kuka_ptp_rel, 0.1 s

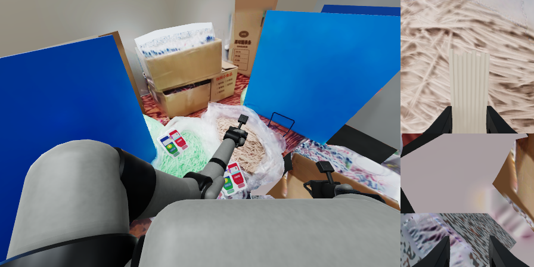R joints 48 25 49 -142 8 60 -43, 309 -420 97, 57 0 -82, -1 -100 -1, 27. L joints -1 -26 -24 -67 -21 33 -4, 613 -173 114, 68 -42 -61, -53 -85 -1, 23. Torso joints 571. Base. Camera 64 58 683, 70 0 -72, -1 -100 0

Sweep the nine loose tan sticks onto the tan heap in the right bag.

R: GRIP(27.4)
L: PTP_REL {A1 0.00, A2 -0.04, A3 0.04, A4 0.10, A5 -0.01, A6 -0.07, A7 0.00}
L: GRIP(21.9)
SET_torso({t1 -5.2})
